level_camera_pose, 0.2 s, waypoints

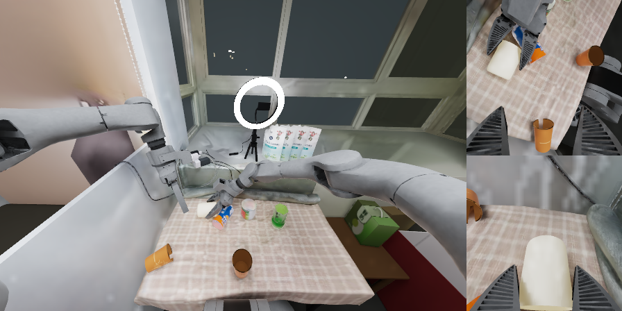R -125 625 489, -68 73 -3, -9 -4 100, 89. L -200 446 381, 26 94 -21, 47 -31 -83, 119. Base. Camera 668, 1 50 86, 100 -2 0
R469656372432573497491496600089 L450612345526594479547469417119 B500500500

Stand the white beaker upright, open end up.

R469656372432573497491496600079
